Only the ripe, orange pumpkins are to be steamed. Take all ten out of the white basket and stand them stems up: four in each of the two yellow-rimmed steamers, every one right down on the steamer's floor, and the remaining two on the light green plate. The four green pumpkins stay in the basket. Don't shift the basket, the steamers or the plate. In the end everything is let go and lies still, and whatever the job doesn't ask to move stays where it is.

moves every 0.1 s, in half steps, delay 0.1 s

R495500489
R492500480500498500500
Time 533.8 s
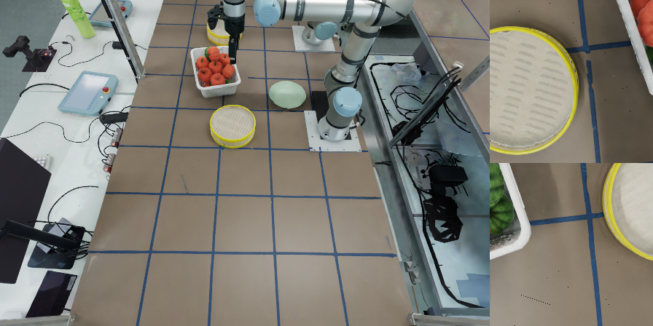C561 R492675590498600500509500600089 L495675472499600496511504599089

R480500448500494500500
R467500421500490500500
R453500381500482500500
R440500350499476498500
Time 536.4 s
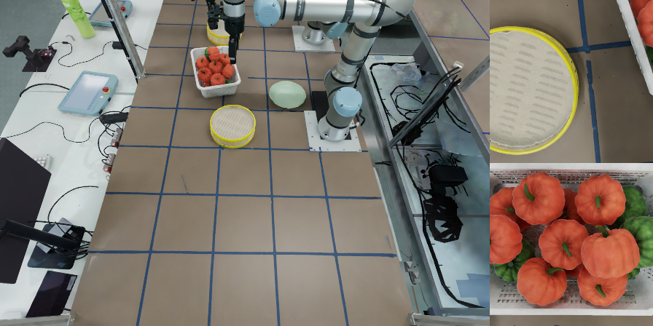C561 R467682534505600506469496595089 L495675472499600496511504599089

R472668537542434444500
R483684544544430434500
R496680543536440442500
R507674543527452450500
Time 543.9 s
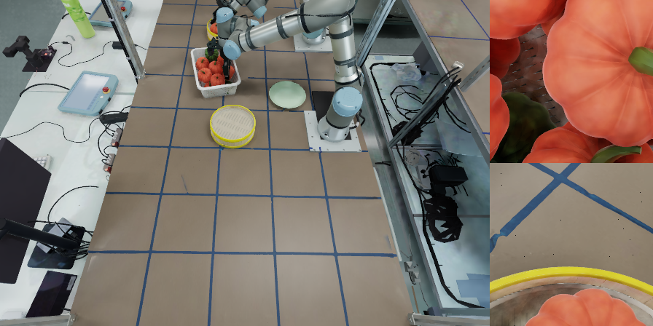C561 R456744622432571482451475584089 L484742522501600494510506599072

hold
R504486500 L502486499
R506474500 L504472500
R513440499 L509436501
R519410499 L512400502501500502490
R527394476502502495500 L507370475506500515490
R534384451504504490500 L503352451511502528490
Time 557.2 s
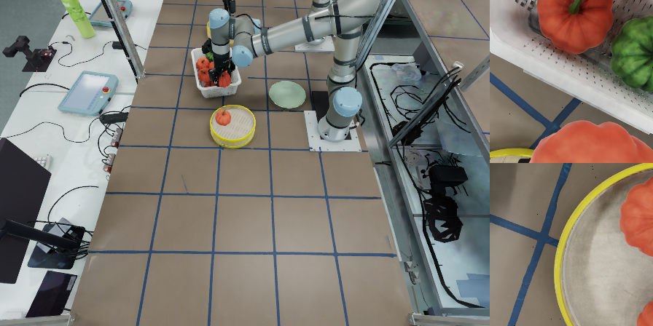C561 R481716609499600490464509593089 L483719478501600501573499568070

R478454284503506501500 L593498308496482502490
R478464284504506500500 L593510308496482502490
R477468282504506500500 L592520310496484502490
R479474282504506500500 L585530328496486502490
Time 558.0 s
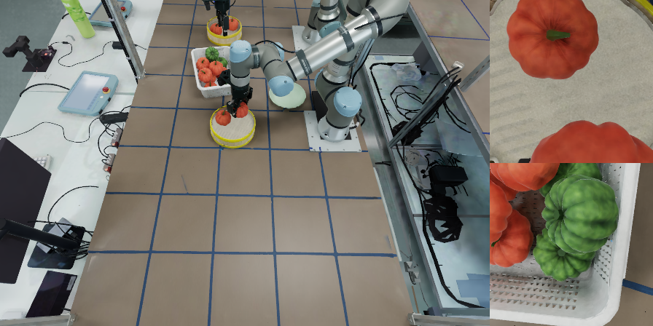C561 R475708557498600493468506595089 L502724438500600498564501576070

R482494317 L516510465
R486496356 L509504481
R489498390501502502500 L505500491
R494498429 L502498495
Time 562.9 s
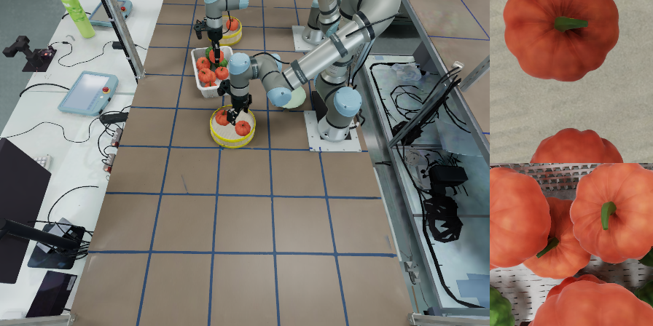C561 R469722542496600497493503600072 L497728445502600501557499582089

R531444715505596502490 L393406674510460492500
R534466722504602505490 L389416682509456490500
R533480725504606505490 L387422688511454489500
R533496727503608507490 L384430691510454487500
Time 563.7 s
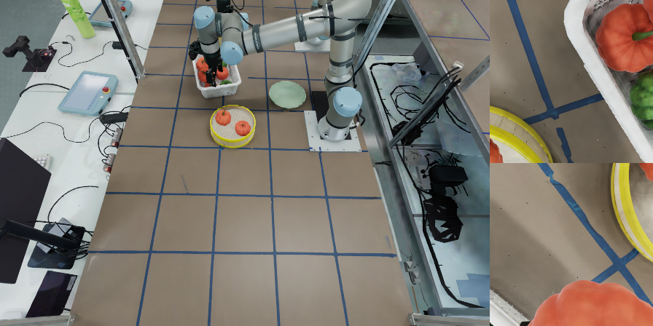C561 R475719592493600504566501575072 L470711486508599509525489596089

R528540688501568508490 L399470668505472491500
R522536647502550506490 L421482634504478494500
R516530612502536504490 L439488603502486495500
R511518573501522502490 L461494568501490497500
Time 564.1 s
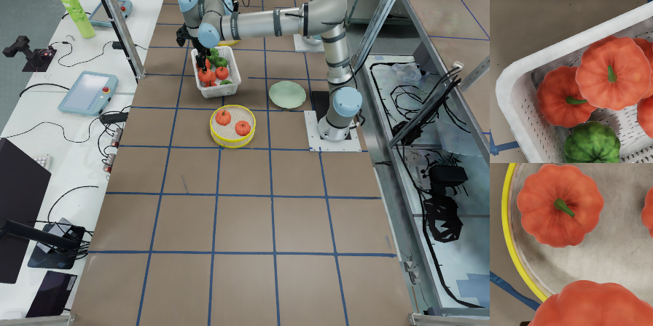C561 R479724615492599507585503553072 L458707506511599513513486598089

R508510544501512502490 L478498542
R504502524501506502490 L488500522
R503498512 L495500513
R500496506 L499500507
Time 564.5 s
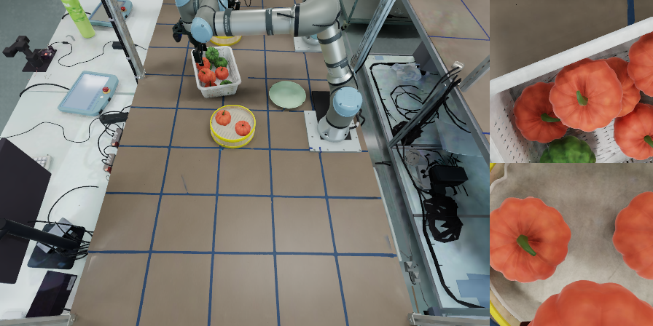C561 R479726618492599508586503550072 L456707509511599513511486598089

R499496503 L500500504
R499496503
hold
hold
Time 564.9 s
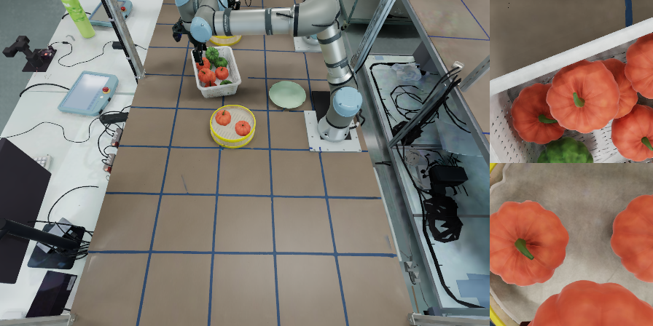C561 R479725619492599508587503550072 L456707510511599513511486598089

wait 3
L496512502501496502493
L494526502500490504493
R502512499 L488558507499472513493
R502524499 L483584511498454522490
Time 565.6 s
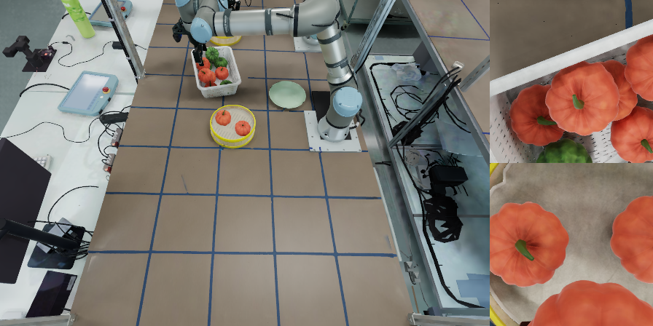C561 R479725619491599508587504550072 L456709510510599513508486599085

R502556499 L481616517500442526500
R502584499499498498490 L480636519501436530500
R502596499 L484634520501450523500
R502598499 L490622517501466517500
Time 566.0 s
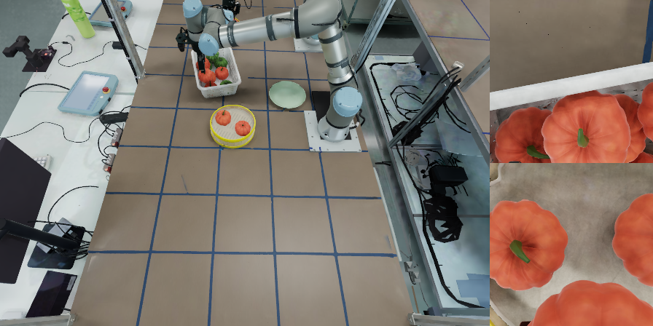C561 R479732619491599508586503550072 L453724512495599514487486598080

R502590499 L494608516500480511500
R502584499 L496594512500490504500
R502566499 L498572510
R502552499 L498554505
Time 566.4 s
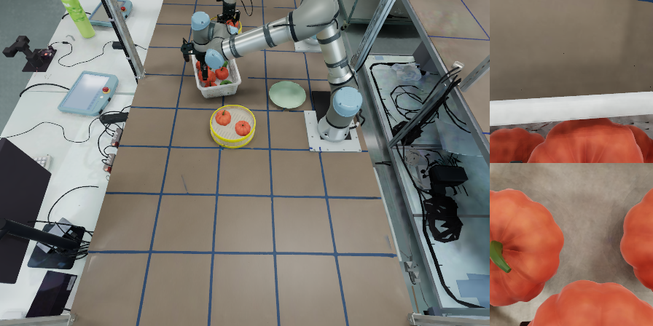C561 R479742619492599508586503551072 L452736514490599513479485597080

R502534499 L497534503
R502522499 L499522503
R502514499500500500517 L498512501500500500466
R502510499500500500517 L500508500500500500466
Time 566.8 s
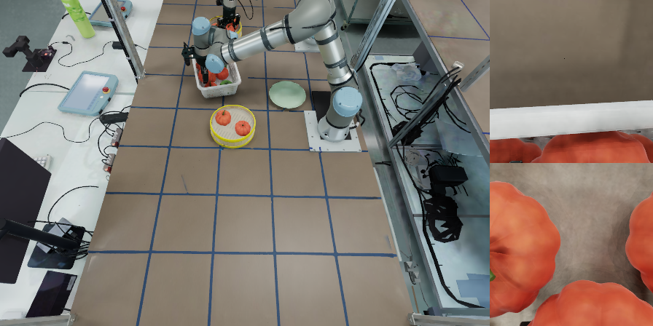C561 R479745619492599508586503551072 L452740514490599513479485597080

R502506499500500500517 L500504500500500500466
R502504499500500500517
R500500500500500500514 L502502499500500500473
R500500500 L502502499500500500474
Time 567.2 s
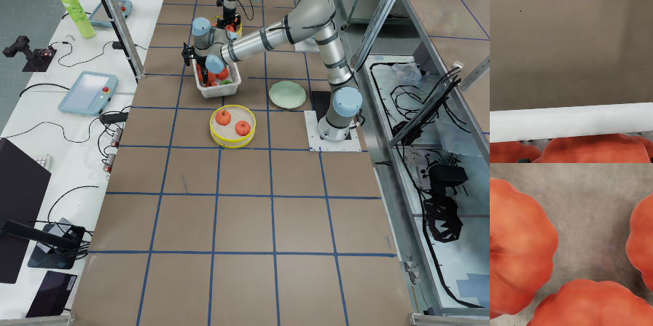C561 R479747619492599508586503551089 L452740515490599513479485597072

L502502499500500500474
hold
R500484500 L502490499
R500472500 L502478499
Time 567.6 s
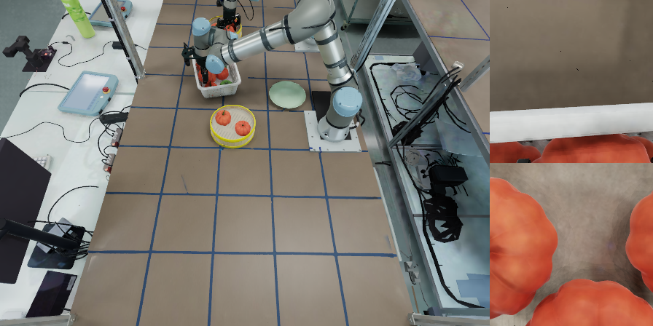C561 R480747619492599508586503551089 L452740515490599513479485597072

R500434496499496498500 L502448499
R496398491501492497500 L500418500
R483370453503476492500 L504398483498494501490
R470354417504464490500 L511390465497490499490
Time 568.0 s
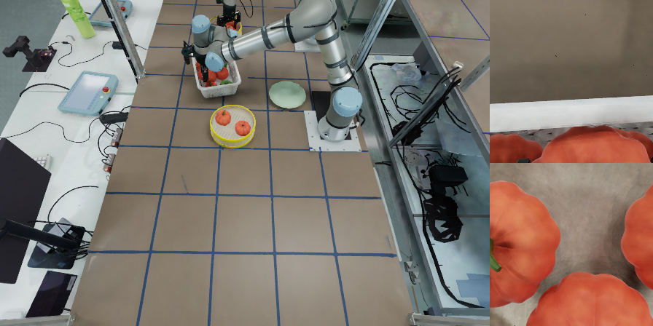C561 R479739618493599507585502552089 L452735514491599513479485597072

R454360374506448484500 L527398419492480497490
R441372343509436479500 L543408378489470494490
R434390320507426475500 L556424343486458493490
R430410304507418471500 L568440320484450492490
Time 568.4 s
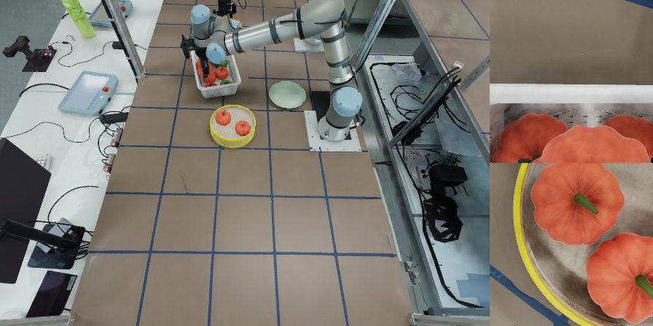C561 R472721600499600509568494573089 L457722502492599508468490594072

R426426295504412468500 L573454305480444493490
R424436291503410466500 L577466299477438492490
R423448287501410465500 L579476294476436495490
R424456285499410466500 L581486293474434495490
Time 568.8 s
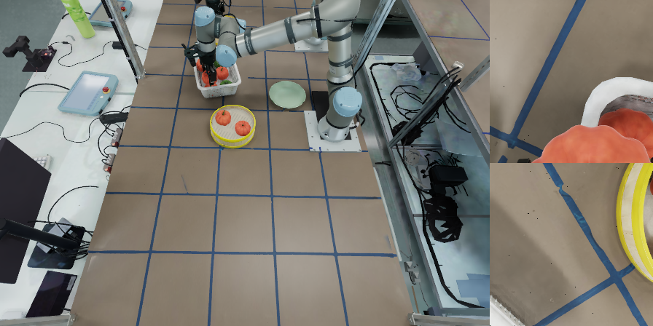C561 R464714578508599512540486590089 L464718481494600499448498585072

R423464283497416467500 L580494291475434497490
R423470283496420469500 L580502291474434500490
R429478298495432472500 L579512294475438502490
R435484313494442476500 L577520295476442504490
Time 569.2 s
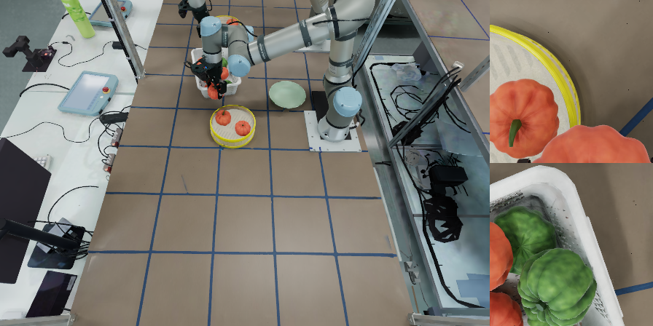C561 R454709552517597515505484599089 L474719456497599487427507568072

R451490351497458482500 L572526314480452504490
R464496387497470488500 L565530332482460503490
R480498426499482492500 L551528368488470503490
R489500457498490496500 L538524400490480502490
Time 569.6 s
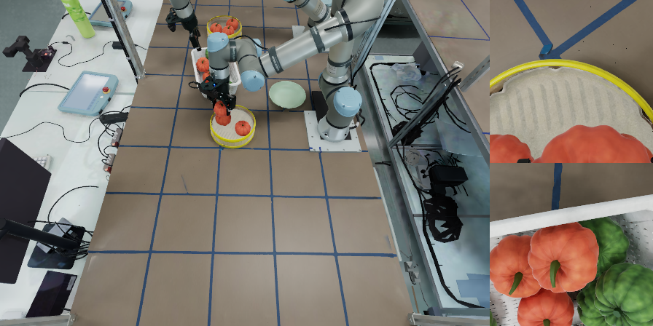C561 R448708535521596517487486598089 L482722434499598479415511552072

R495500478 L525516435494488502490
R498500490 L514508462496492502490
R500500496 L509502479
L504498488
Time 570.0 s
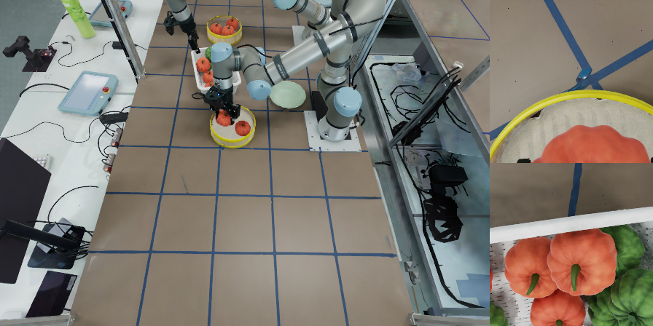C561 R447708532522596517485486598089 L485725427500597477413512547072

L501498493
L500496496
L499496498
hold
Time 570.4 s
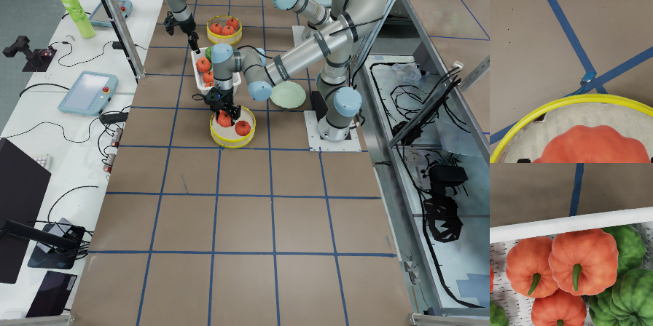C561 R447708532522596517484486598089 L485724426500597476412511546072

hold
hold
hold
hold
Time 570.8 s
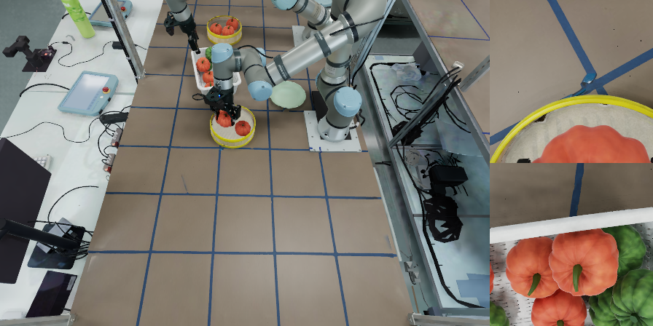C561 R447709532522596517484486598089 L485724426500597476412511546072

hold
hold
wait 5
R500514500502502506500
R503526501502502510500
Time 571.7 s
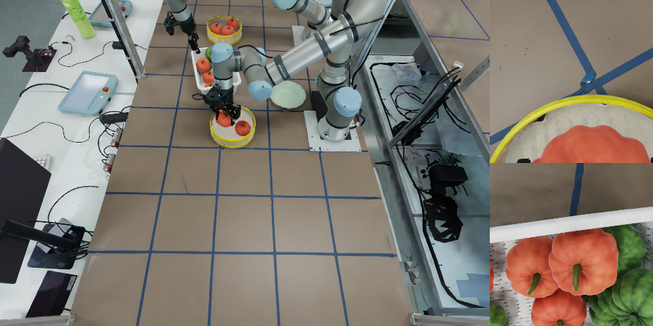C561 R447708532521596517484486598089 L485724426500597476412511546072

R504560505504508531500 L502514499
R507588506505512550500 L502526499500502500490
R505622513505516563500 L502556499
R504646520503518570500 L502582499
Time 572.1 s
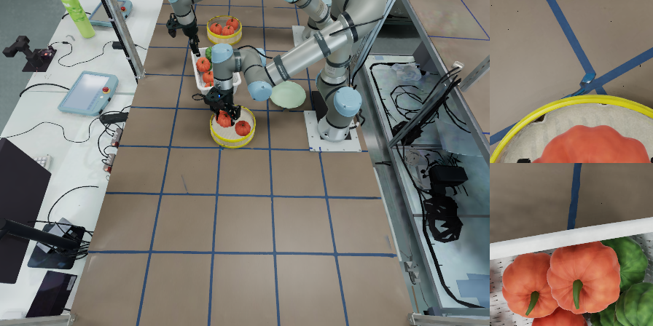C561 R447716532508598518490483598089 L485726426500597476412511547072

R504642524501514556500 L502594499
R504630524501508539500 L502596499
R503608523500504522500 L502588499
R501592519500502511500 L502580499
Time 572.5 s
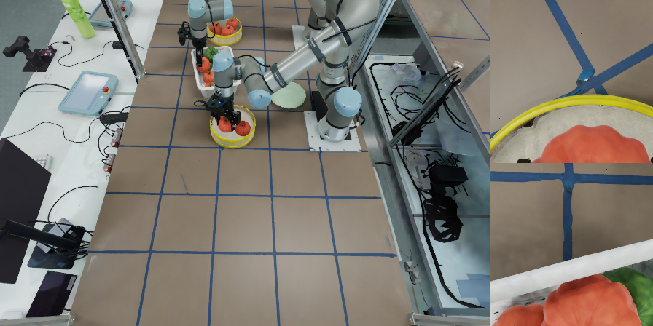C561 R447732535487597519499481598089 L485737426500597476413511547072

R500570515 L502564499
R498556512 L500548500
R499542509 L500532500
R500530506 L500520500
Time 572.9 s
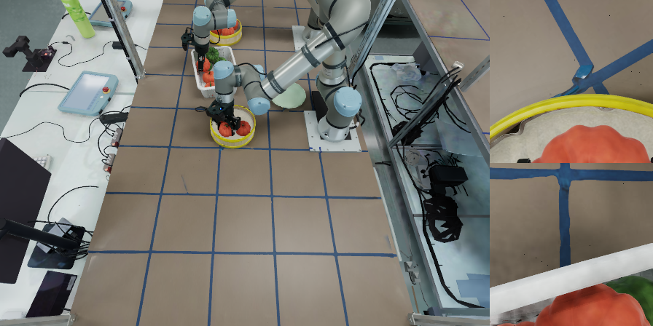C561 R446740537485597519500481598089 L485744426500597476413511547072

R502520504501500497460 L502512499500502500518
R502516504501500497460 L502508499500502500518
R501512502501500497460 L502506499500502500518
R501510502 L502504499500500500518
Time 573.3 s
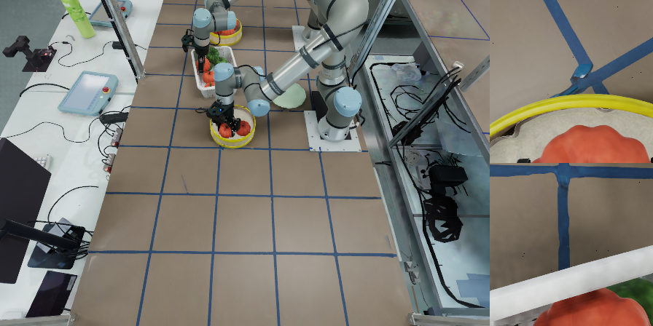C561 R447741537486597519500481598076 L485745426500597476413511548072

R500506500500500500469 L499502498500500500518
R501508502500500500475
R503506501500500500475
R503506501500500500475
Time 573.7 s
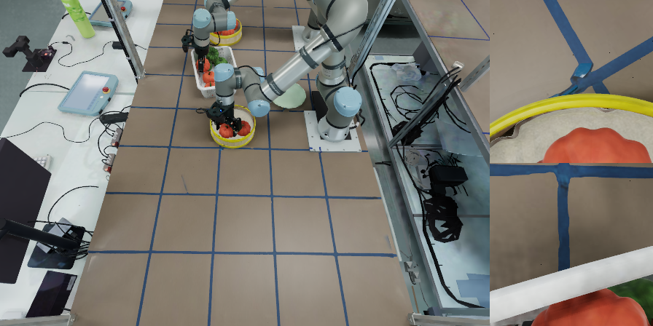C561 R446741537485597519500481598070 L485746426500597476413511548089

R503506501
R503506501
R503506501
R503506501
R503506501
R503506501
R503504501
R503492501 L501486502
R503480501 L501474502
R503444501 L500440504
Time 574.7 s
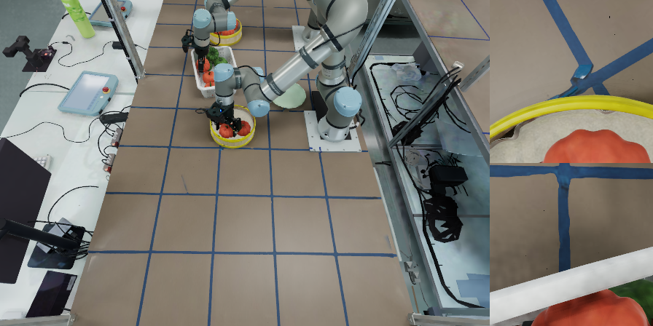C561 R446741537485597519500481598070 L485745426500597476413512548089

R503406501 L499412507
R501372513499504503490 L490398532502502499500
R504352524497510503490 L483392557503504497500
R510360572494520507490 L469400604508508494500
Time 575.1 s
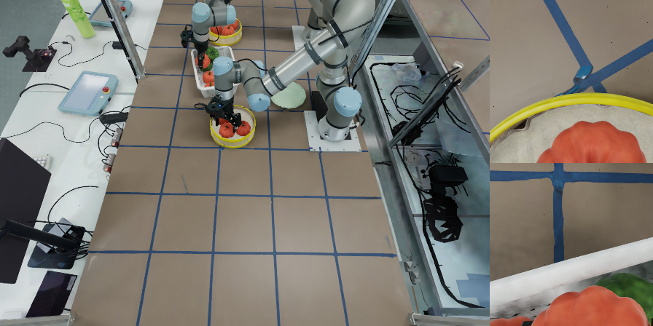C561 R447731538486597519501481598070 L485735428500597477413512548089

R517372614489530511490 L459410642512512493500
R526398656486540514490 L450424677515516489500
R532426686483548516490 L444434699519518488500
R535450704480556519490 L442448710522520486500
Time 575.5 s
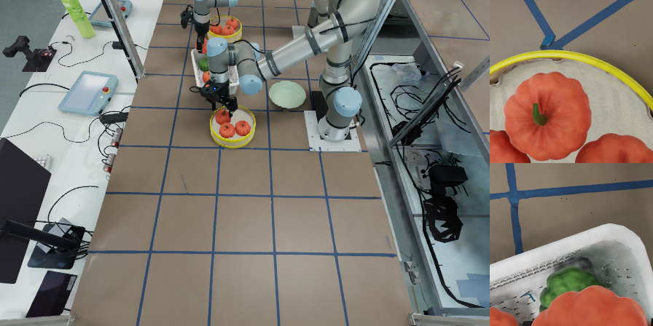C561 R448716552484597517515485598070 L479725445502598482416512553089

R536468712478562520490 L441456717524522486500
R538484718475566519490 L440462720524524486500
R539496720474568520490 L439468723524524486500
R539506720473568518490 L439472723525524487500
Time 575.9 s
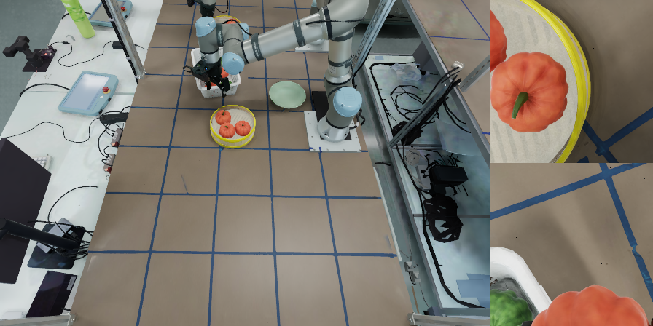C561 R453713582480597512544498590070 L471719474507599492423511563089

R539512720473568518490 L437476725525524487500
R539520720473566518490 L437480725525522487500
R539526720472566516490 L437484725523522488500
R538534718474562515490 L443488708520518492500
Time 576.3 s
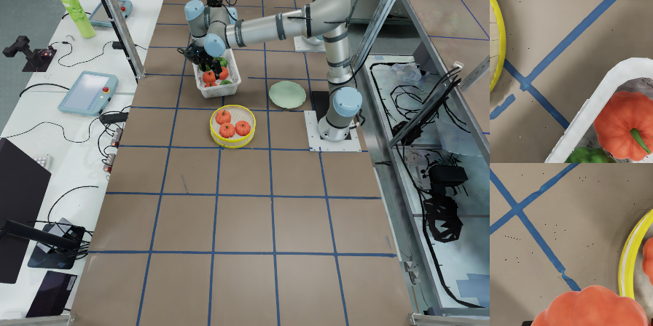C561 R457715605476597507564510576070 L464716498512599501429508570089

R538540716475558513490 L449492690517516493500
R534542698479548511490 L461496651513512495500
R532542682482540510490 L470498616509508496500
R526536641488530507490 L482500577506506498500
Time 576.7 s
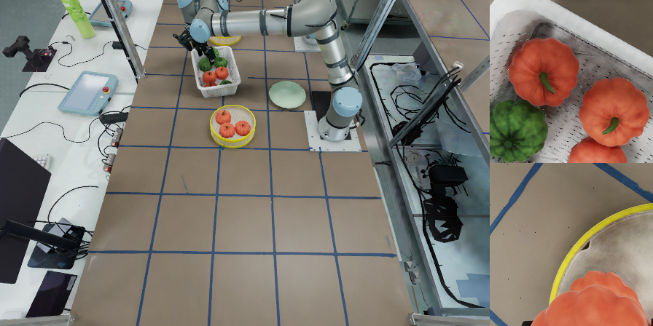C561 R461720631473596504579520558070 L458715519515599507434505575089

R521528608492522506490 L489502546
R513518568494512502490 L495502526
R508510540496508502490 L497502514
R504506520 L499502507
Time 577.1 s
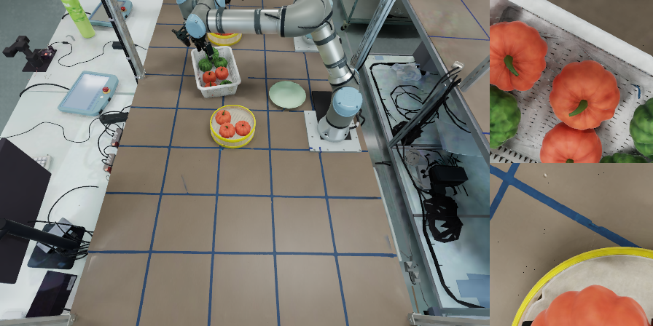C561 R463723643471596503583524550070 L456715524515599508435504576089

R502504510 L500502504
R502502504
hold
hold
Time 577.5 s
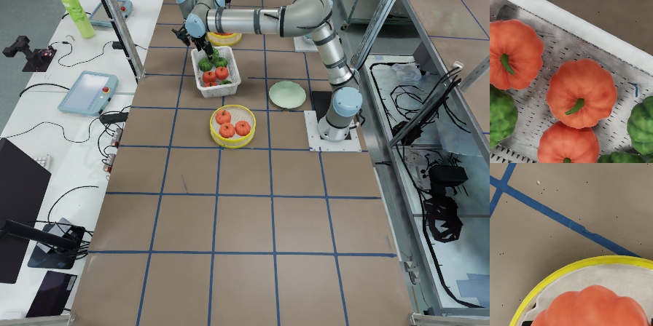C561 R463724644471596502584524549070 L456715525515599508435504576089

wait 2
L501510497
L501520497499498503500
L505550496496496506500
L506576493495496509500
R500512500 L506612493491494515500
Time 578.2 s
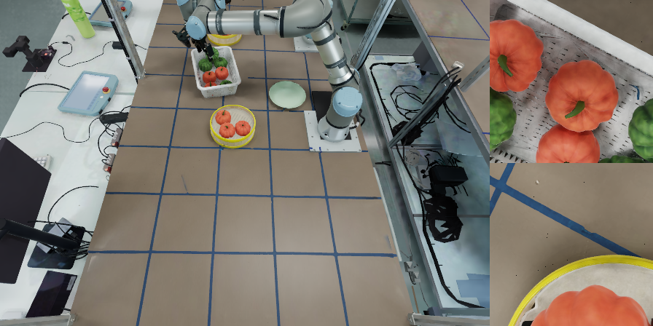C561 R463724644471596502584524549070 L457720525514599507434504575089

R503524501 L507638495491492519500
R503554501 L507644495490492517500
R503582501 L507642497493494514500
R503592501 L507626497495496509500
